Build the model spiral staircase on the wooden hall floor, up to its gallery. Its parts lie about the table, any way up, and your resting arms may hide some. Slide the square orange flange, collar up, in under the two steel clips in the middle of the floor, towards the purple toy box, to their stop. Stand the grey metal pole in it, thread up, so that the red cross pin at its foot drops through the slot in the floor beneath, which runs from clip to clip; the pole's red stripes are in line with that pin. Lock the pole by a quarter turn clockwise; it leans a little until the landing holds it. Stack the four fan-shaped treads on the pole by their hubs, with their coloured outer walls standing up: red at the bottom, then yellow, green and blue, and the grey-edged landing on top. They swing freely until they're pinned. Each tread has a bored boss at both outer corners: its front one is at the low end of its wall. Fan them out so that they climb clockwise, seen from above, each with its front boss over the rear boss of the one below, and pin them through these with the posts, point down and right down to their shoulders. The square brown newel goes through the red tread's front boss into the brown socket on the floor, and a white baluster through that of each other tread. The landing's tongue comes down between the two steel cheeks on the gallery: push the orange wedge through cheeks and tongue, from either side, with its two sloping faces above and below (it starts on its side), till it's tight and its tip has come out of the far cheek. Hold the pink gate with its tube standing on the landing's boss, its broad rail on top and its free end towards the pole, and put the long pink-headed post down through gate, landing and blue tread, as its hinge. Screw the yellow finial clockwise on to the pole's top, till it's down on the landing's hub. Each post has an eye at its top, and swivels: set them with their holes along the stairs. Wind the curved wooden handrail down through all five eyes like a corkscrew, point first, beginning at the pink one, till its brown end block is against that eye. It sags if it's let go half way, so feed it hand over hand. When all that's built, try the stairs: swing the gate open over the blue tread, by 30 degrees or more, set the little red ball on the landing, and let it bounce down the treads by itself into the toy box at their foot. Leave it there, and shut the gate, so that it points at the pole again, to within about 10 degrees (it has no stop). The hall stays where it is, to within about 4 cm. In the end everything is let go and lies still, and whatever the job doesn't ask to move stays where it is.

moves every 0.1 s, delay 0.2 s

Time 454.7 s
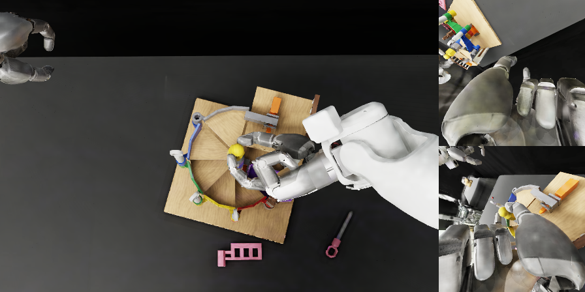C578 R503699291415519550551502586020e602646237 L421695330528596504490499599028e391622231

hold
hold
hold
hold
